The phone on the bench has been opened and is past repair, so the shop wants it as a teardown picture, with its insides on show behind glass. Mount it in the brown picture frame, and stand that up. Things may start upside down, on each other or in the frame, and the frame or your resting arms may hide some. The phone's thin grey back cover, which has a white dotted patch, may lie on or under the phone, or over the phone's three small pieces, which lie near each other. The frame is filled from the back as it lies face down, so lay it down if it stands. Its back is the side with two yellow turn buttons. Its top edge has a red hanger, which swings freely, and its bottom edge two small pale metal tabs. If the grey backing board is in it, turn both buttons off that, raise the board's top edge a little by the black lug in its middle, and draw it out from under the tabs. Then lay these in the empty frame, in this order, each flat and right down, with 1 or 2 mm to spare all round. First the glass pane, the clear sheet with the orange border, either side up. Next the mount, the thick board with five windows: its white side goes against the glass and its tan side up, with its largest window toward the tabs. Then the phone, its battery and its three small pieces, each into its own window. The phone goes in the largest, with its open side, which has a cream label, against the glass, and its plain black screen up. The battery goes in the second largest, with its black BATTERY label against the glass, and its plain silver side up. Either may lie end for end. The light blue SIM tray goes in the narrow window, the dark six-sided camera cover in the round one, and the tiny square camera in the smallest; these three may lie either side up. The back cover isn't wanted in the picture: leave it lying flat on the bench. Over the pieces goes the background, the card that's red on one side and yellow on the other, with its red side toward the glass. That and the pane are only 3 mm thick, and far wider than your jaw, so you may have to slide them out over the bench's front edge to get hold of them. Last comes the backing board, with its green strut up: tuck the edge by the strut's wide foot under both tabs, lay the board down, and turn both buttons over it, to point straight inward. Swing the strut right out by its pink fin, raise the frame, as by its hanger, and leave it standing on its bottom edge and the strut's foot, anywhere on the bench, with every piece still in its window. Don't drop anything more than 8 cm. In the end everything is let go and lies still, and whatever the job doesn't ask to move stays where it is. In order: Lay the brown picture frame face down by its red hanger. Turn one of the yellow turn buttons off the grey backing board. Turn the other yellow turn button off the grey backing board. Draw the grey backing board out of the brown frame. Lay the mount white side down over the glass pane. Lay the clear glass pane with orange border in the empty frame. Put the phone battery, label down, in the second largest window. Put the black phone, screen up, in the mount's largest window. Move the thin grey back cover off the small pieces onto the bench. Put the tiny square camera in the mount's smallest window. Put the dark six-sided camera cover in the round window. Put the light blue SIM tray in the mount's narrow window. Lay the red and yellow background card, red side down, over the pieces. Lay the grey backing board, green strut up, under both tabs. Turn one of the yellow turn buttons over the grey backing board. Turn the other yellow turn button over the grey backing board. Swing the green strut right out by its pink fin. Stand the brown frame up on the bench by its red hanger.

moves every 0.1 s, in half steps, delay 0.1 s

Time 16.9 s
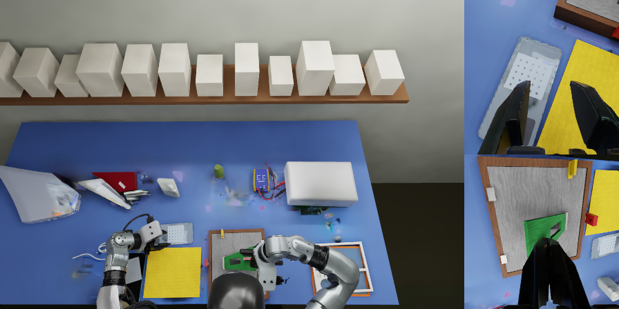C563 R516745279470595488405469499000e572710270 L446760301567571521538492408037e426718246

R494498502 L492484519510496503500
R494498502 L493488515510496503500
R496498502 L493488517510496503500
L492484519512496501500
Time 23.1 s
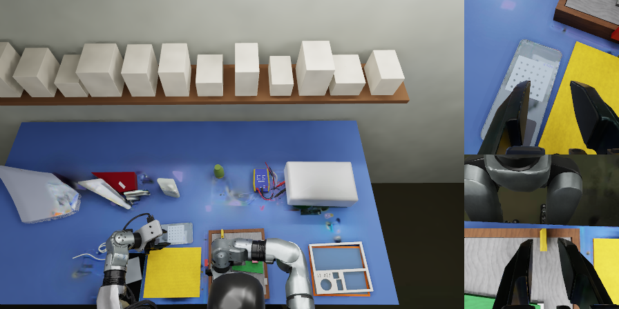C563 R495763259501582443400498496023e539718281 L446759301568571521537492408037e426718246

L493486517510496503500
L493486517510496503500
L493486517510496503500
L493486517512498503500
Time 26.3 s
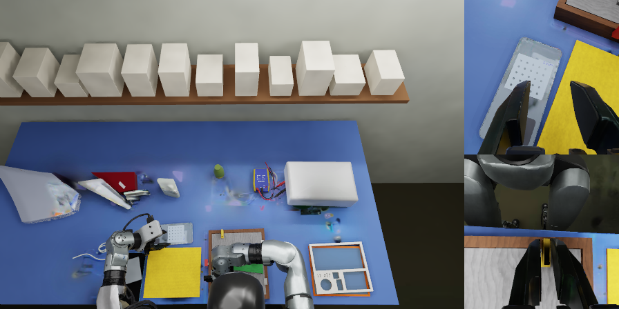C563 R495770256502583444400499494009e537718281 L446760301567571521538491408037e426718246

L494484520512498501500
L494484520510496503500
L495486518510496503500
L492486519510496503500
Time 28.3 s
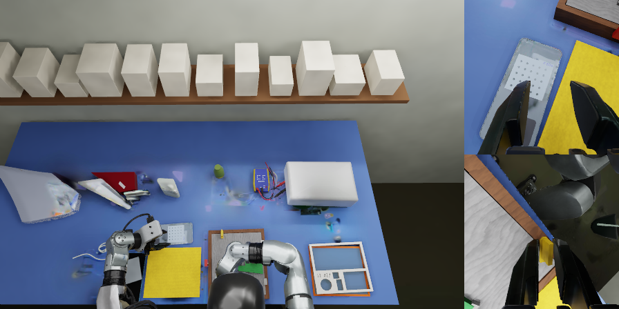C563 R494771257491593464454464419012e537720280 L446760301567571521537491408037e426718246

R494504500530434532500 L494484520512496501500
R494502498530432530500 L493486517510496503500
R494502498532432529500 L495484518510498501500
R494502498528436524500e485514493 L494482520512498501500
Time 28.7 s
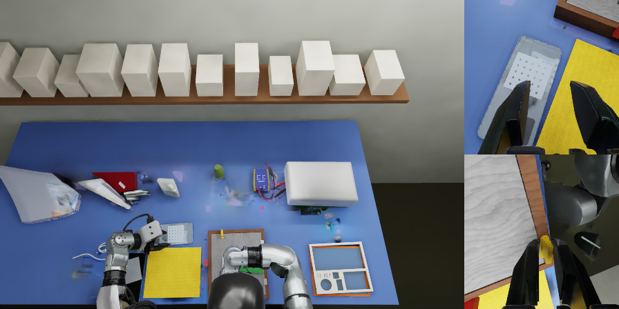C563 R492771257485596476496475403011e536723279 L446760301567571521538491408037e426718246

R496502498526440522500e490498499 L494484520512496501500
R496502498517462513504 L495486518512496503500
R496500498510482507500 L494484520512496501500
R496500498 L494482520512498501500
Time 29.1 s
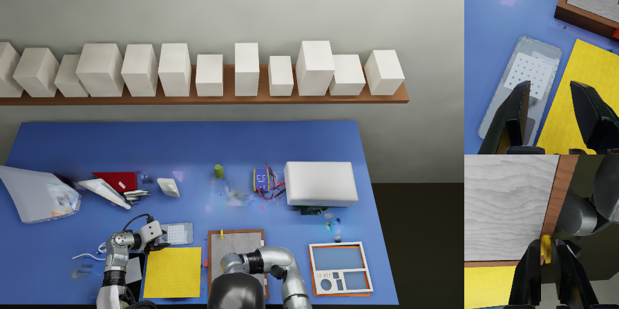C563 R492771257482597482522487403009e535724278 L446760301567571521538492408037e426718246

R496500496 L494482520510498501500
R496500498500500500514 L494482522512498501500
R496500498498500500511 L494484520510496501500
R496500500500500500507 L495486518510496503500
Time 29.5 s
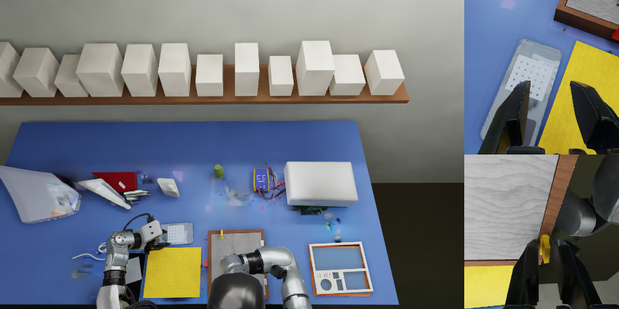C563 R492771256482596481523485404019e534723278 L446759301567571521537492407037e426718246

R498502504e500492504 L495486518510496501500
R498502504 L495486518510496501500
R496502502 L494484520510496501500
L494484520512496501500
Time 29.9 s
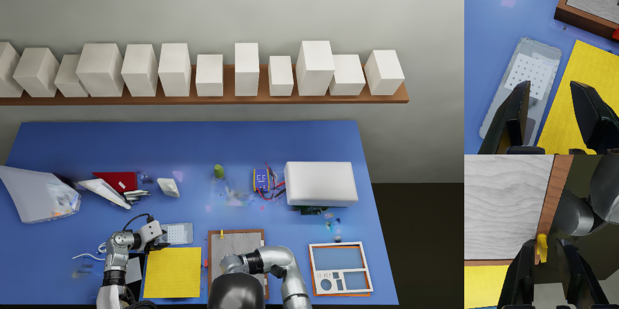C563 R492771256482597481524486404019e534722279 L446760301567571521537492408037e426718246

R498502504 L494486520512496501500
R500484506 L494484520512498501500
R501466508 L496482520512498501500
R506450504 L494484520510498501500
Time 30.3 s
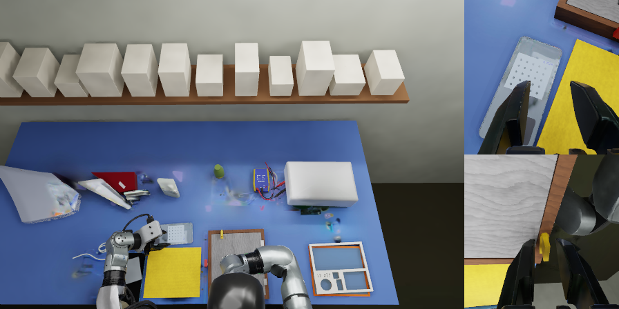C563 R492769258482597484523488403019e535719280 L446760301567571521537492408037e426718246

R506444498e509428519 L495486518510496501500
R502462498e507446513 L494486520510496501500
R500482494 L495486518510496503500
R499496490494500502500 L494484520510496503500
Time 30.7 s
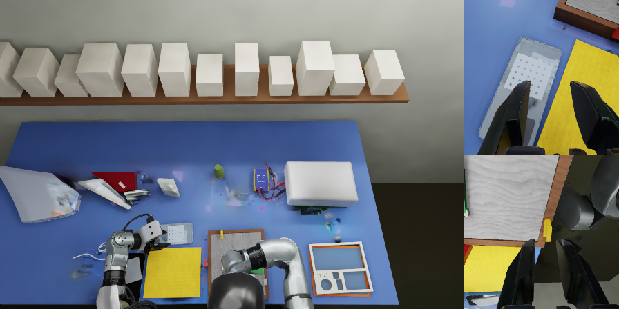C563 R492763258482597483523488403019e535711282 L446760301567571521537492408037e426718246

R498496498 L494484520510496503500
R498496500 L494484520512498501500
R498496504 L494484520512498501500
R498496504 L494484520512498501500
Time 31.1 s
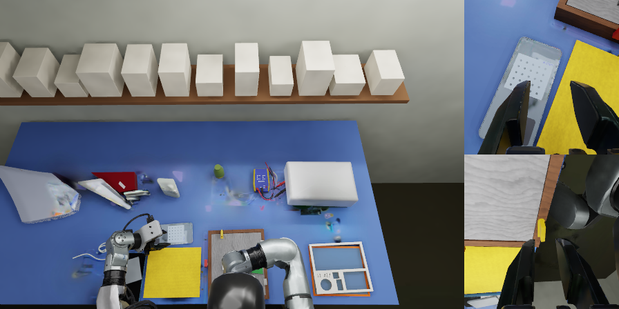C563 R493763257482597482523486404019e536712282 L446760301567571521537492408037e426718246

R498496502 L494486520510496503500
R498496502 L494486520510496503500
R498496504 L494486520510496503500
R498496504 L492484519512498501500
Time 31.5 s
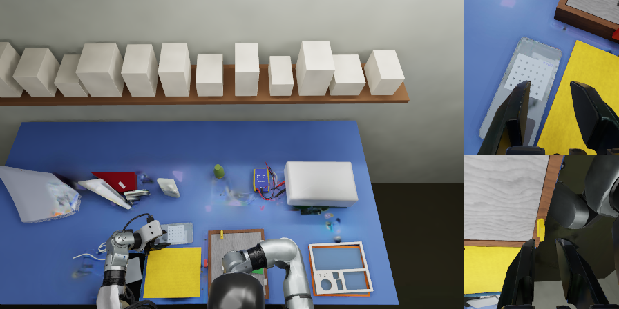C563 R493763257481596481523486404019e536712282 L446760301567571521538491408037e426718246

R498496504 L493484517512498501500
R498498504 L492484519512498503500
R498498504 L494486520512496503500
R498496504 L494486520512496503500
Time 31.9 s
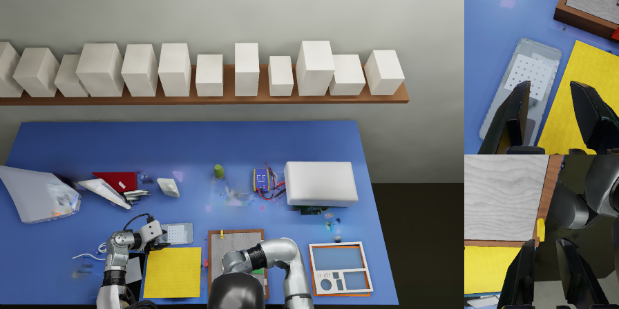C563 R493763257481597481523486404019e536712282 L446760301568571521537492407037e426718246

R498498504 L492486519510496503500
R498498504 L494482520510498501500
R498498504 L492484519510496501500
R498498504 L493486517510496503500
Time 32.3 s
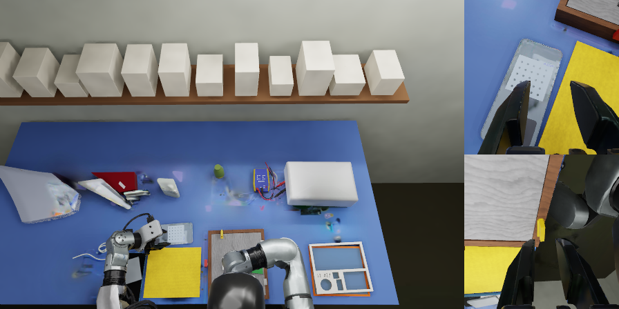C563 R493763257481597482523486404019e536712282 L446759301568571521537492407037e426718246

R498498504 L495486518510496503500
R498498504 L493486517510496503500
R498496504 L495486518510498501500
R498498504 L493486517512498501500
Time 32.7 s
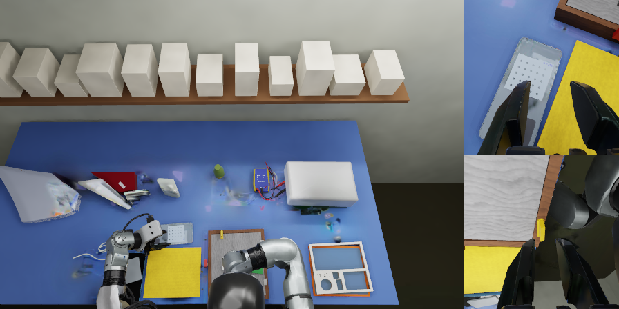C563 R493763257481596482523486404019e536712282 L446760301567571521538491408037e426718246

R498498504 L492484519512496503500
L495486518512496503500
L492484519510496503500
L494482520510498501500
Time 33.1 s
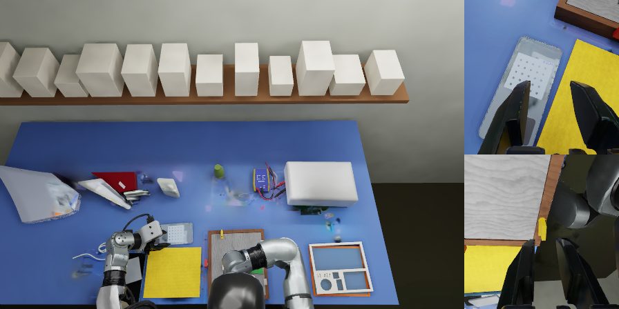C563 R492762258481597482523486404019e536712282 L446760301567571521538492408037e426718246

L494482520510498501500
L493486517510496501500
L495488518510496503500
L495488518510496503500
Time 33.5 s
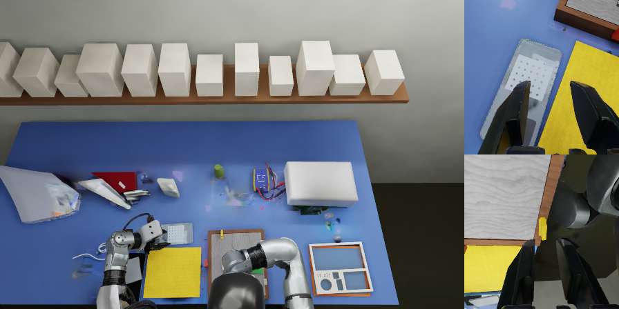C563 R492762258481597482523486404019e536711282 L446760301567571521537491408037e426718246

L492486519510496501500
L495486518512498501500
L492486519512496501500
L495486518512498503500
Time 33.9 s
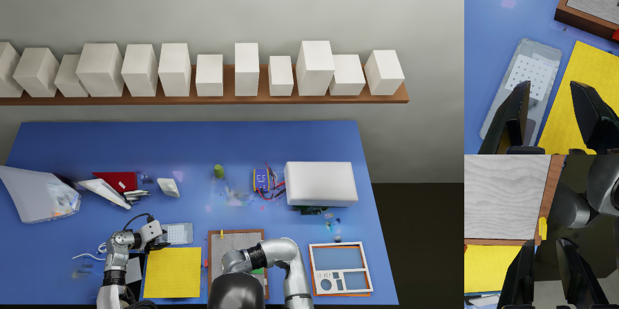C563 R492762258481597482523486404019e536711282 L446760301567571521537492408037e426718246

L494484520510496501500
L494484520510496501500
R506474547504524500500 L492484519510496503500
R513450593508548501500 L492484519512496503500
R509426621508568507500 L492484519512496503500
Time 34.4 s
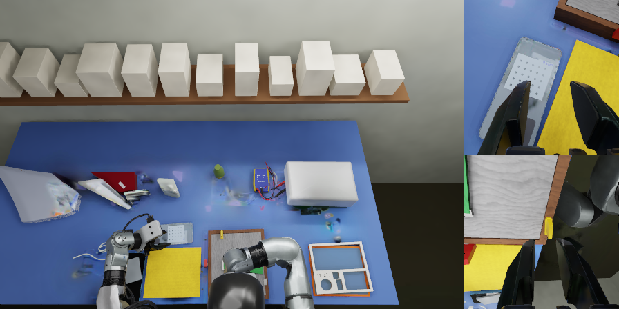C563 R494759266480597488511490401019e539707282 L446760301567571521538491408037e426718246

R499418618507572515500 L494484520512498501500
R497436612505578512500e539432491 L494482520512498501500
R502458608502584506500e523446490 L494482520512498501500
R503496587490590499500 L494484520510496501500
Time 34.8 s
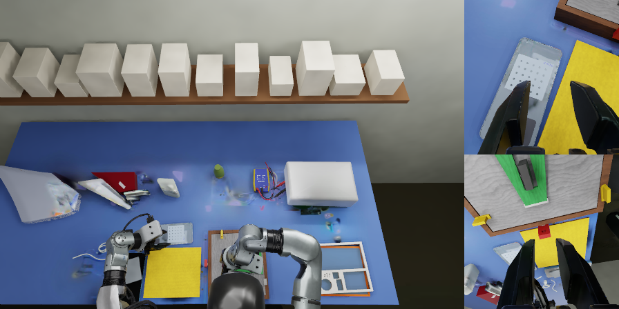C563 R495747287473596505468496405019e546697282 L446760301567571521537492408037e426718246

R505518569480592494500 L494484520510496503500
R499526560480594498505 L494484520510496503500
R491522560484594501505 L492486519510496503500
R485530561494594500500 L495484518512498501500
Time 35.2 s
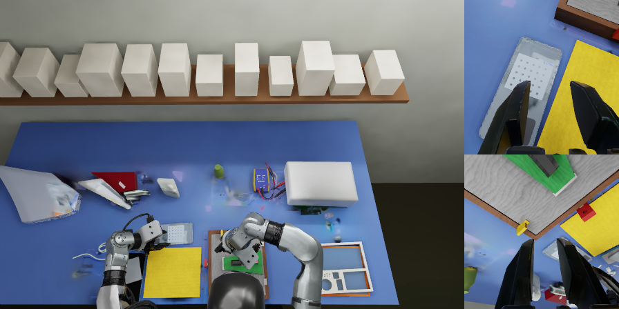C563 R495750298478597510424489436023e544695282 L446760301567571521538491408037e426718246

R483542563500594496500 L495484518512498501500
R490558555511592485500 L492484519512498501500
R496566548518590475500 L492484521512496501500
R504548530514560479500e456540499 L494484520512496503500
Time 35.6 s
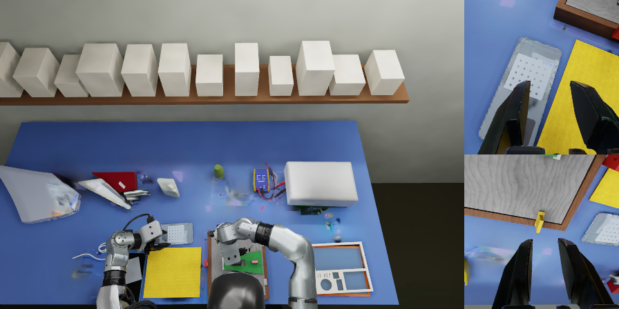C563 R492760305493597522402498481023e539700283 L446759301568571521537492407037e426718246

R508526521507532490500e480526498 L495486518510496503500
R511506517504512496500 L494484520510496501500
R501498508 L494482520512498501500
R502498506 L494484520512496501500
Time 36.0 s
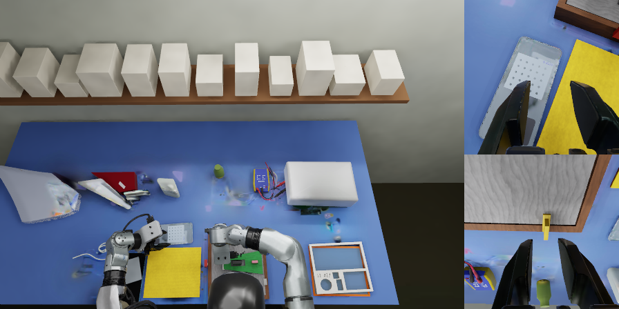C563 R493763307501597525400502494023e535703283 L446760301567571521537492408037e426718246

R502498504 L494484520510498501500
R502498504 L494484520510496501500
L494484520510496501500
L493488515510496503500
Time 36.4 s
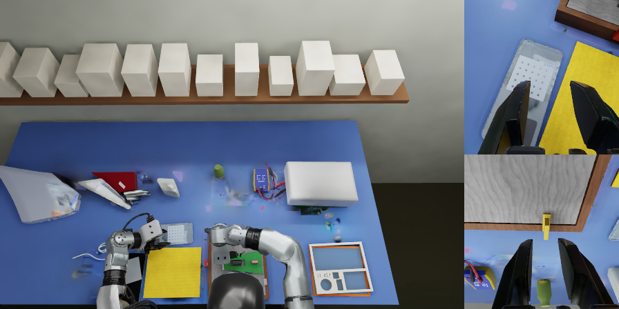C563 R493763307501597525400502495023e534704283 L446760301567571521537492408037e426718246

L494486520512496503500
L494486520512496501500
L494482520512498501500
L494484520510498501500
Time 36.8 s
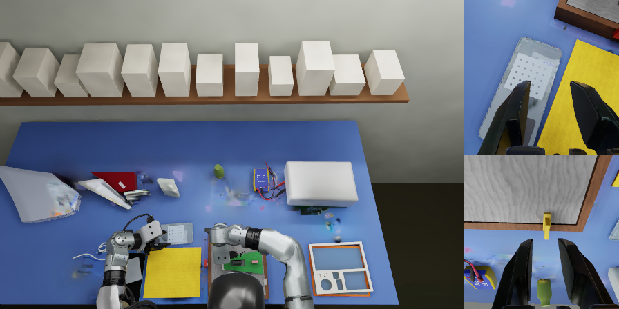C563 R493763307501597525400503495023e534704283 L446760301567571521537492408037e426718246

L494484520510496501500
L494486520510496503500
L493488515510496503500
L493486517510496503500
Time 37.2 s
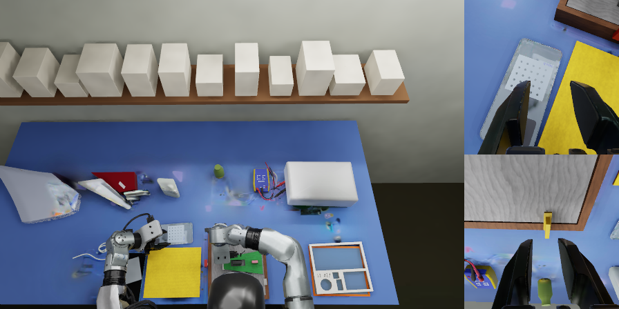C563 R493763307501597526400503495023e534704283 L446760301567571521538492408037e426718246

L493484517510498503500
L494482520512498501500
L492484519512498501500
L492486519512496503500
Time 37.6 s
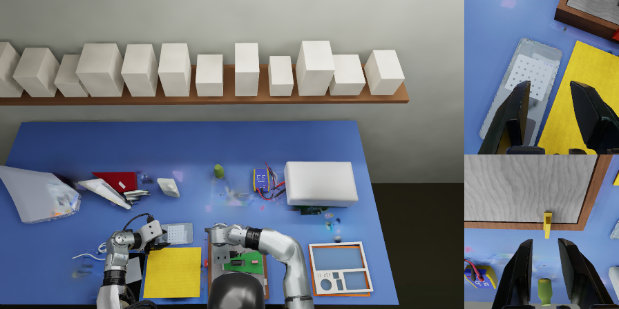C563 R493763307501597526400503495023e534704283 L446760301568571521537492407037e426718246

L494486520510496503500
L495486518510496503500
L495484518510498503500
L495484518512498501500
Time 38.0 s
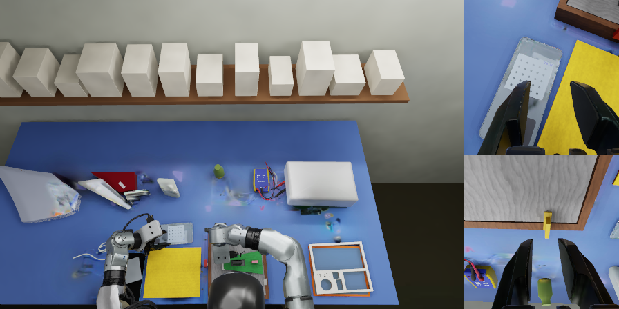C563 R493763307501597526400503495023e534703283 L446760301567571521538491408037e426718246

L492484519512498501500
L492484519512496503500
L492484519510496503500
L494484520510496503500
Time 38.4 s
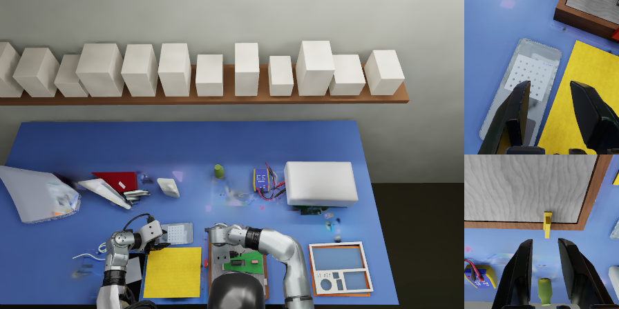C563 R493763307501597526400503495023e534703283 L446760301567571521537491408037e426718246

L494484520510496501500
L494486520512496501500
L494484520512498501500
R510502507 L494484520512498501500
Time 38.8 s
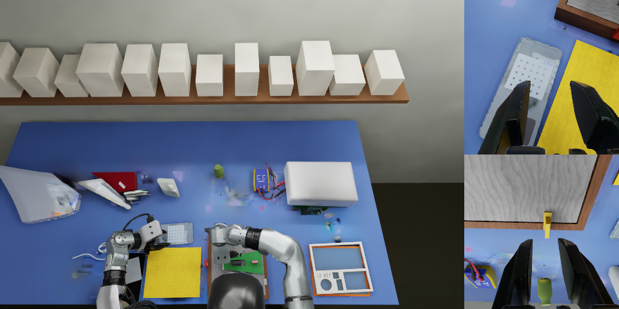C563 R493763307501597526400503495023e535703283 L446760301567571521537492408037e426718246

R519502513 L494484520510496501500
R517502511 L495486518510496501500
R513504507 L495486518510496501500
R508504501 L494486520512496501500
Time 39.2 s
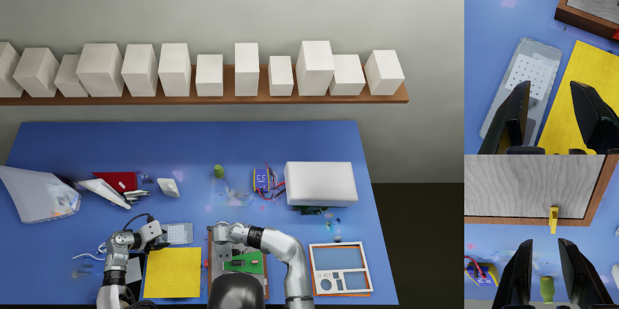C563 R495762309502596526400503494023e536703283 L446760301567571521537492408037e426718246

R508504501 L494484520512496501500
R506504500 L494484520512496501500
R506504500 L494484520510498501500
R506504500 L494484520510498501500
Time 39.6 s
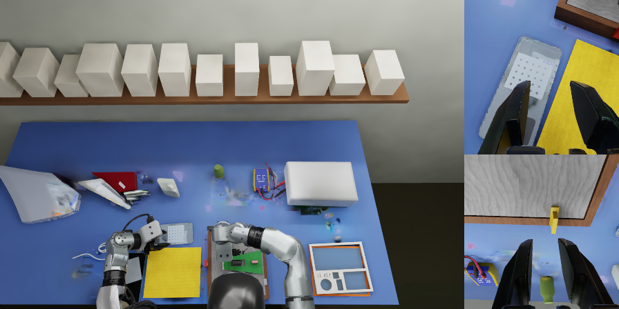C563 R495762309502596526400503494023e536703283 L446760301567571521538492408037e426718246

R506504500 L494484520510496501500
R506504500 L495488516510496503500
R506504500 L495488518510496503500
R504504500 L494484520512498501500
